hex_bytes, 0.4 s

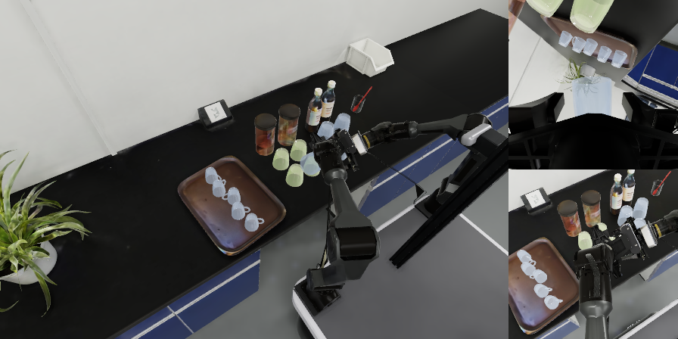R 274 799 692, -91 34 -24, 37 42 -83, 84. L 236 741 643, 19 78 59, -43 -48 77, 59. Camera 1002, 0 78 62, 100 0 0

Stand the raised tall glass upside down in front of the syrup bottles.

8008008008008008000148037F980180380B801C97
